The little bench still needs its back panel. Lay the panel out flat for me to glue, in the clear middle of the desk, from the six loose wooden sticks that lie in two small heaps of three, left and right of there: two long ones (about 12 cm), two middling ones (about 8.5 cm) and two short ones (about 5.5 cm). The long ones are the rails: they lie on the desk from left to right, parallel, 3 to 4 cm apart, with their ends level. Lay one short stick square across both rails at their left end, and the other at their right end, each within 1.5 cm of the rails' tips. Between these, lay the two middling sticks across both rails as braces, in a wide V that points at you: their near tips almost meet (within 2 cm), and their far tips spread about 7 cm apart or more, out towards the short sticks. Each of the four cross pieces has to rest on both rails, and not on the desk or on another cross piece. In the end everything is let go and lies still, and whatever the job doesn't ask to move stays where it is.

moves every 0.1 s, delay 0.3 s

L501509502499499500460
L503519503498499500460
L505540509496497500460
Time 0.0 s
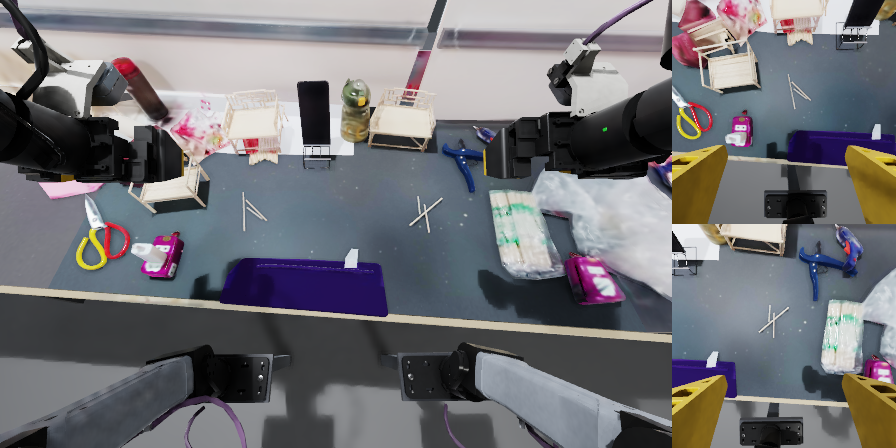C564 R568570306500590543600500501093 L432568304501589545600498500093

L507551515497496500469
L507559523498494500478
L506559530500492500493
L505559538500491500500
L505564544498491500500
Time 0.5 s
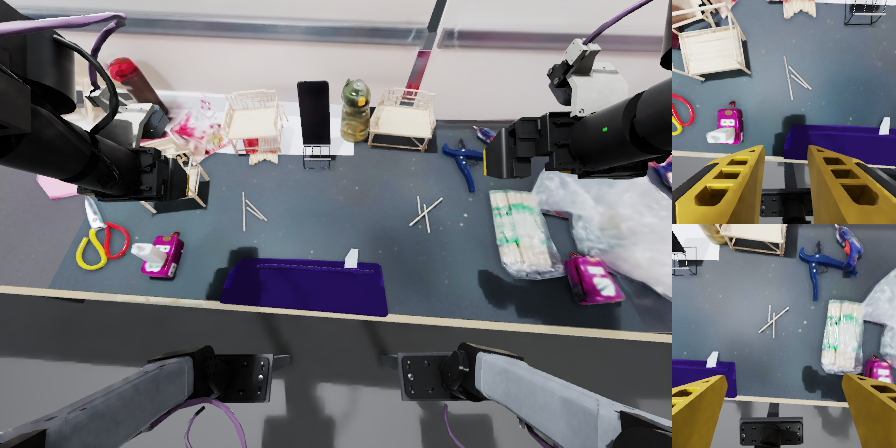C564 R568570306500590543600500501093 L435585304503594534600496500028

L504565545496491500500
L504563543495491501500
L504557538493491501500
L504554532491492501500
L502542524492493501500
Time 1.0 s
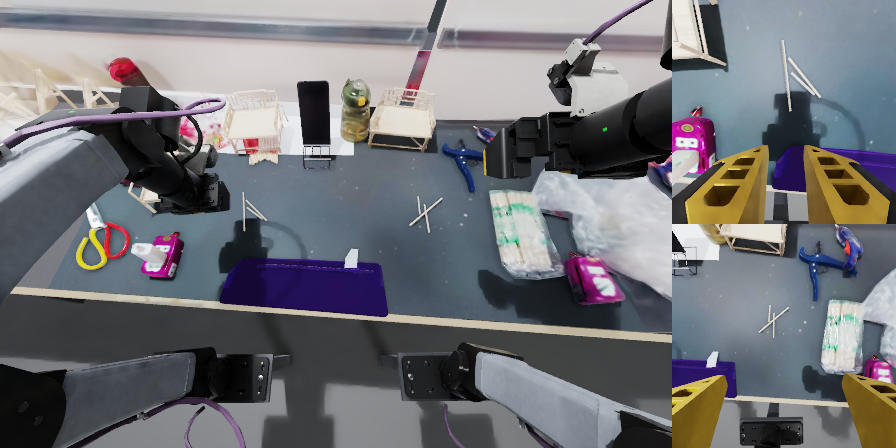C564 R568570306500590543600500501093 L438613315502597523600496508025

L501528521494494501500
L500512516498496501500
L500505511499497501500
L500501506
L500499505
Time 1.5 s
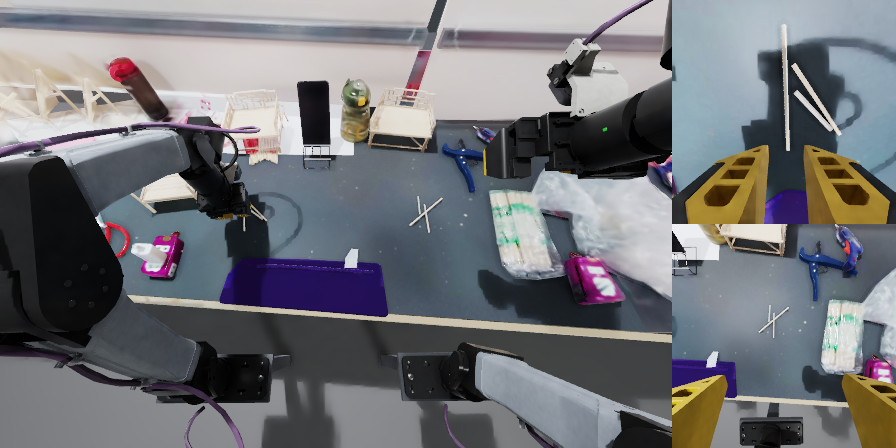C564 R568570306500590543600500501093 L440634322501600508599497516025

L500498505
L500498506
L500498506
L500499504
hold
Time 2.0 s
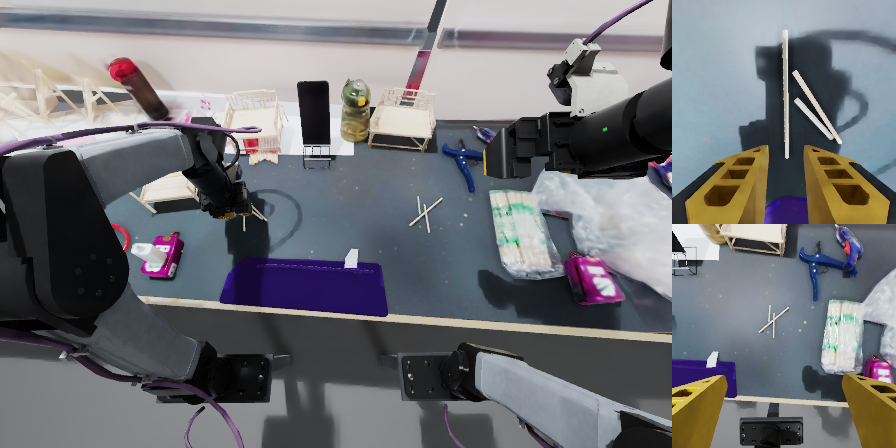C564 R568570306500590543600500501093 L440635323501600507598497518025

hold
L501502501
L501505502498499501500
L501506502497499501500
L500507503497499501500
L500506501497499501500
L500506500497500501500
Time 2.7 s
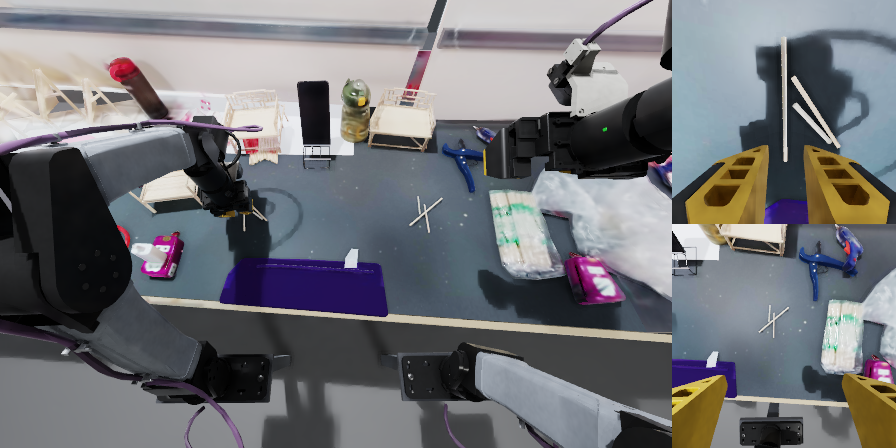C564 R568570306500590543600500501093 L440636324501600507598498518025

L500506500497500501500
L500507499497500501500
L500507498497500500500
L500507497497500500500
L500507497496500500500
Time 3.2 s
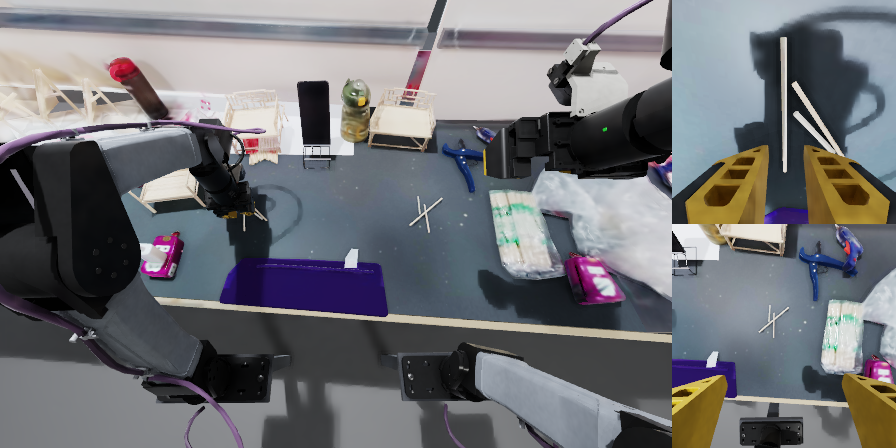C564 R568570306500590543600500501093 L440639325500600504598499519025

L500508497496500500500
L500508497496500500500
L500508496496500500500
L500505497
L500503497
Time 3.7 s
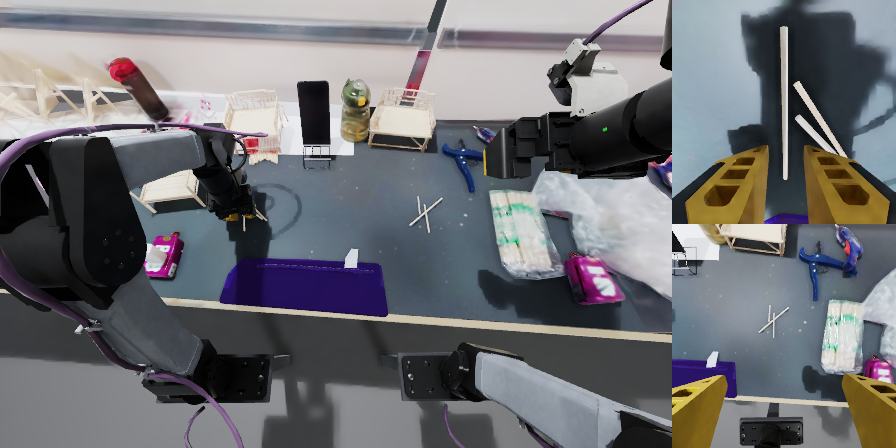C564 R568570306500590543600500501093 L440642324500600501598499519025

L500503497
L500503497
L500503497
L500503497
L500503496
L500503496
L500503496
L500503496
L500503496
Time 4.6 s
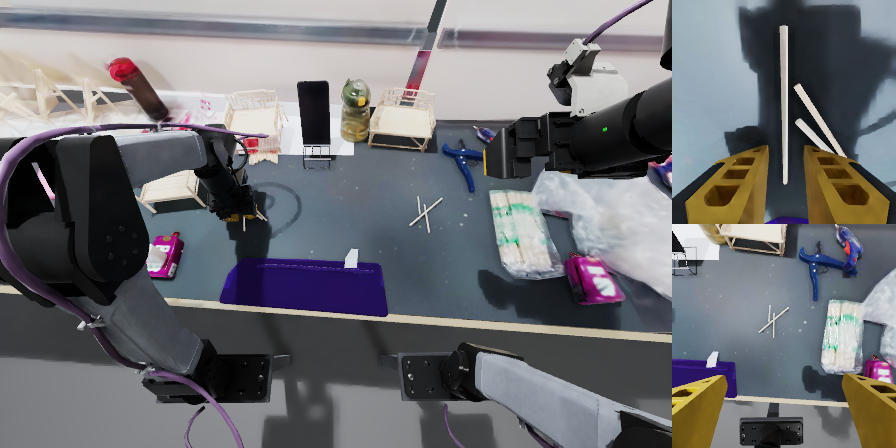C564 R568570306500590543600500501093 L440642324500600500598500519025

L500503495
L500503495
L500503495
L500503495
L500503495
L500503495
L500503496
L500503496
L500503496
L500503496
L500503496
R498508501499503501494 L500503496498500500494
R496515502499505502494 L500503496498500500494
R491532505497512505488 L501503496498500500488
R486542508497517507488 L501503496499500500490
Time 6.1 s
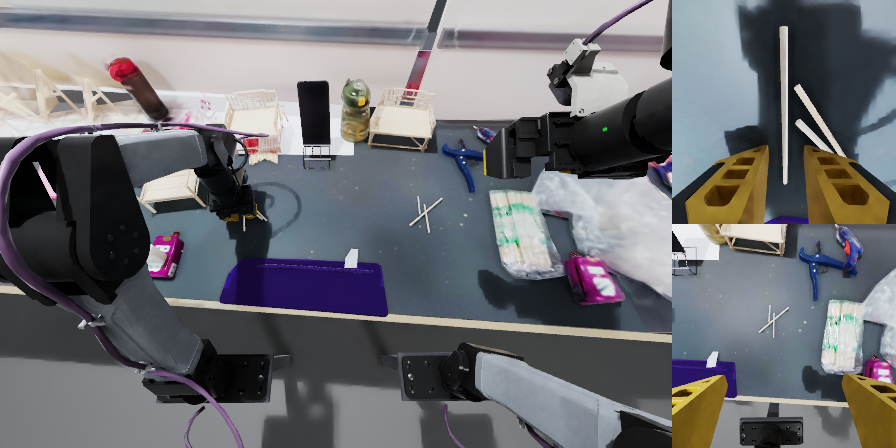C564 R568570306500590543600500501092 L440642324500600499598500519023

R485547513498523508488 L501503496499500500492
R486547517500527508488 L500503495499500500494
R488547523501529508488 L500503495499500500495
R488549527500530508488 L500503496
R488553531498530508488 L500503495
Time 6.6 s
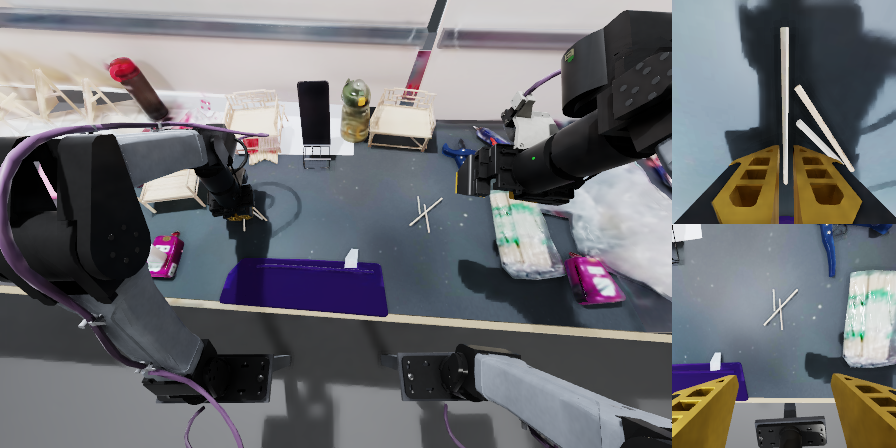C564 R562588307498595532599507488072 L440642324500600499598500519005

R487556533497531508488 L501503495
R487555532495531508488 L500486501504500500504
R488553531495531507488 L500468506510500500500
R490550526492530506488 L507459508513505500500
R491549520490530504488 L513451509516511501500
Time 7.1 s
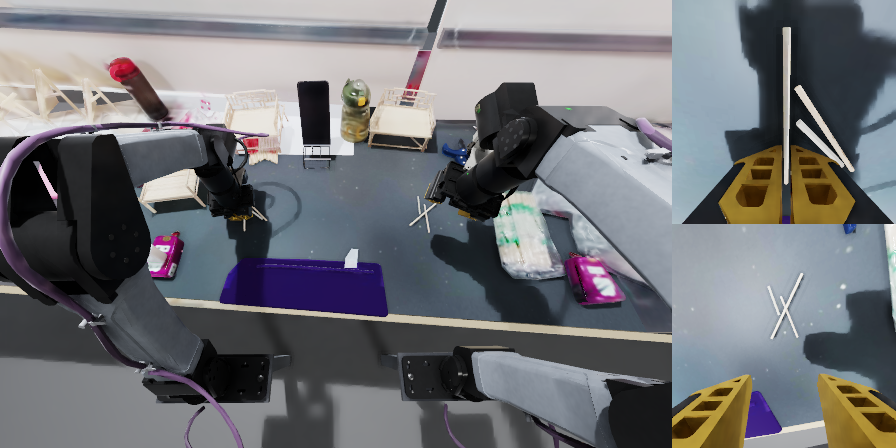C564 R556611315498597525589513457049 L440642324500600499598500519002

R493540513490525503488 L530458507514526501500
R495529511492520501490 L542470502510538502500
R498513510496514500494 L556482499506550504500
R499504508498509499500 L564485498505557504500
R499500505499505499500 L569485498505561504500
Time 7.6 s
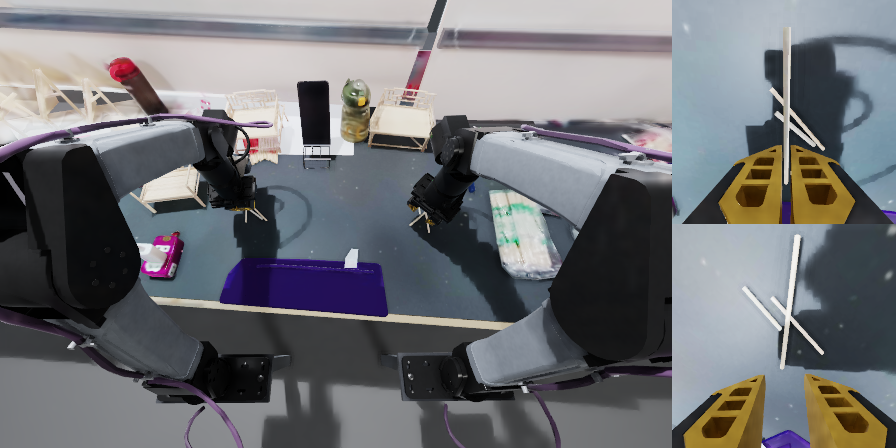C564 R552632321498600510570509430027 L445634327500600509600499505002

R499499504499503499500 L570485501505562504500
R499499503 L567490502504563504500
R500499503 L564495499502563505500
R500499503 L554501496500562506500
R500498503 L547503496500561506500
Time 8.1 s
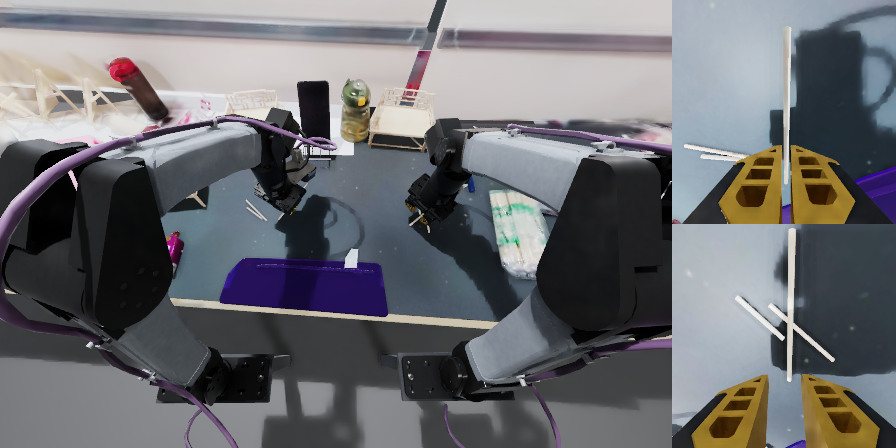C564 R552635323498600508564508424023 L473632326504599511578504438002

R499498503 L532504496499551505500
R499499503 L521504496498541505500
R500499502 L509502497498526503500
R500499502 L503499498499515502500
R500499502 L500495498500508501500
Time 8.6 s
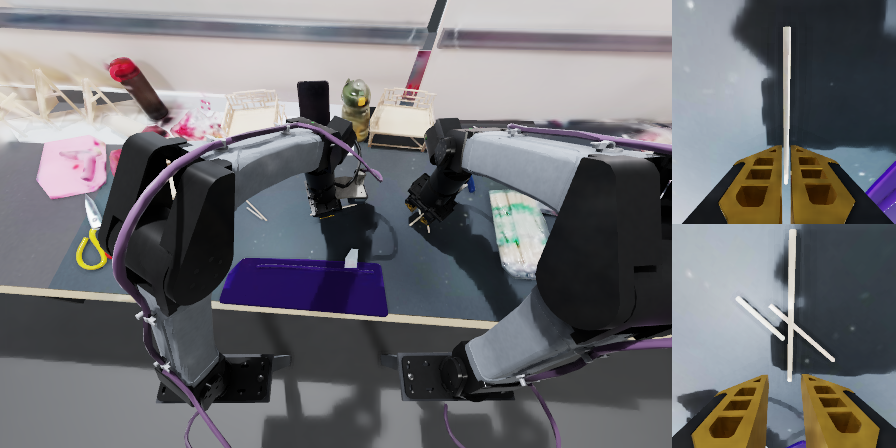C564 R552635323498600509564508424023 L494636325504600506518505402002

R500499502 L500493499500505500500
R500499502 L500493499500504500500
R499499502 L501492500500503499500
L501492500501503499500
L501492500
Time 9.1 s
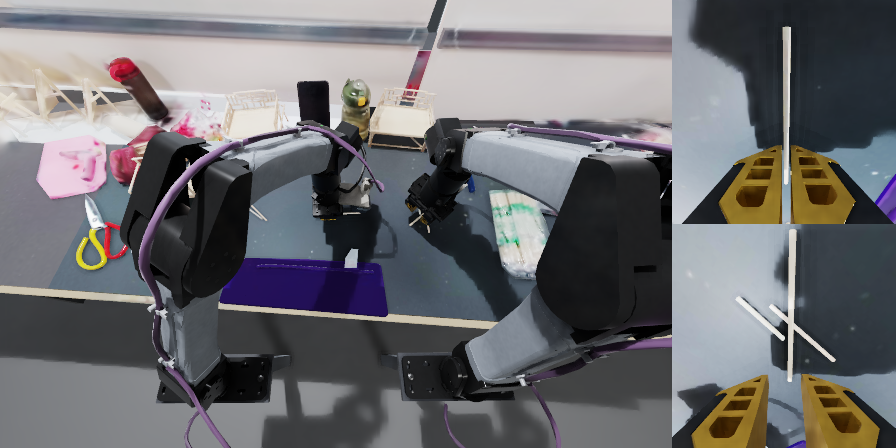C564 R552635323498600509564508424023 L495638325502600504503504400002

R501500498 L501492500
R501500498 L501492500
R501500497 L501492500
R501500496 L501492500
R501500496 L501492500
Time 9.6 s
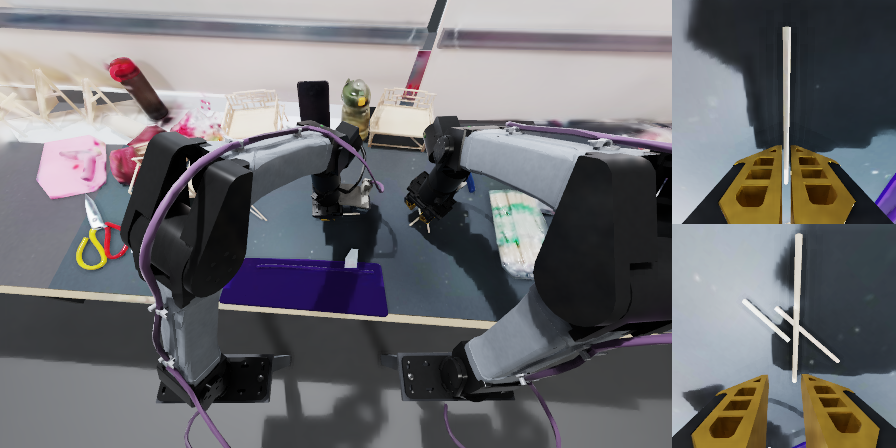C564 R551635324498600509563509423023 L495638325502600504502504400002

R501500497 L501492500
R501500497 L501492500
R500500497 L501493500
R501500497 L501493500
R501500497 L501493501
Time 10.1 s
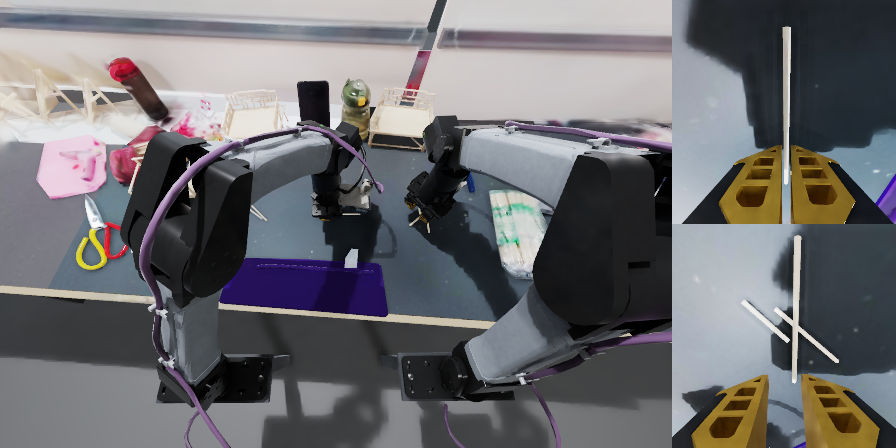C564 R551635324499600509563508423023 L495638325502600504500504400002

R500500497 L501493501
R501500497 L501493501
R500500497 L501493501
R500500497 L501493501
R500500497 L501493501
R500500497 L501493501
R500500497 L501493501
R501500498 L501494501
R501500498 L501497500
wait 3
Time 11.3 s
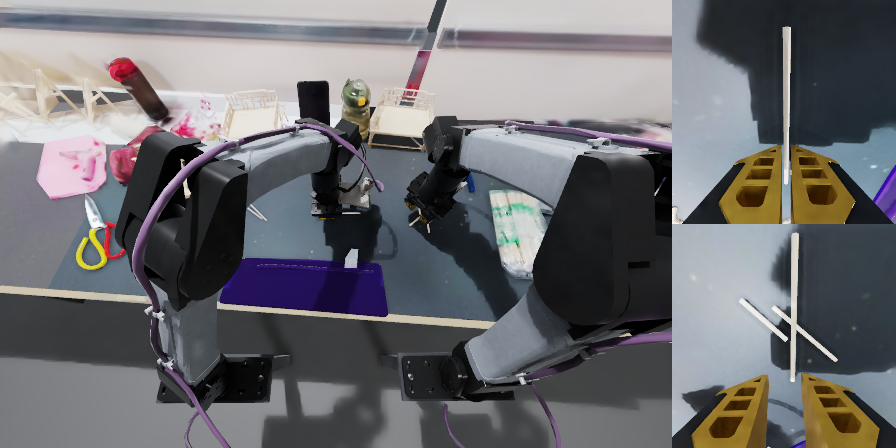C564 R551635324499600508563507423023 L495637325503600505500505400002

R501503500 L500506499498500501500
R502505500498500500500 L500511498497499501500
R503507501 L500515496496500502500
R503508501497500499500 L499520496495500503500
R503508500 L499522496494500503500
R503507500497499499500 L499523495494500503500
R503507499 L499523496494499503500
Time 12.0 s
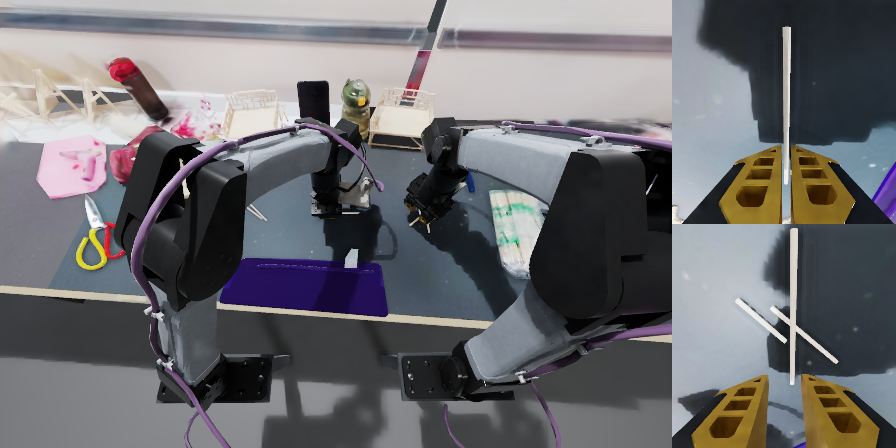C564 R552636323499600506563505423023 L495636325502600505500505400002

R503508499497499500500 L499521495495500503500
R503508498 L499520496495500502500
R503508498497499500500 L500519496495500502500
R502508497 L500519496495500502500
R502508497497499500500 L500519496495500502500
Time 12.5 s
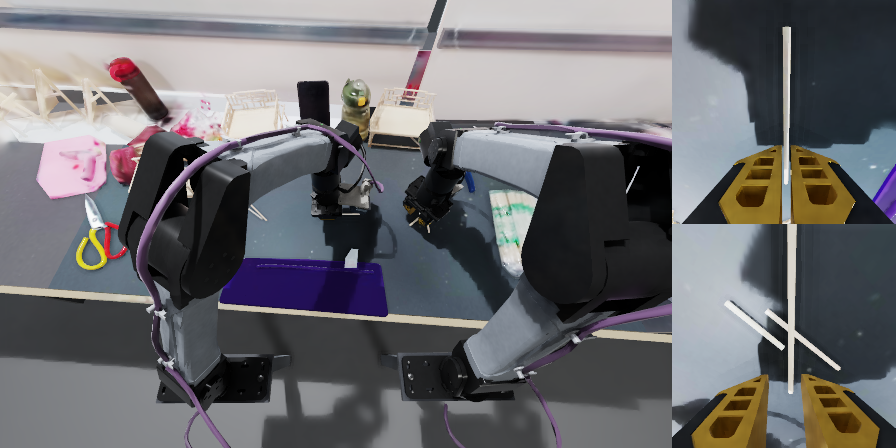C564 R552639323500600502563502423023 L495637324502600503500503400002

R502508497497499500500 L499519496495499502500
R502509497497499500500 L499519496495500502500
R502507497 L499517496496500502500
R502504498 L500513497497500501500
R502503498 L500512497497500501500
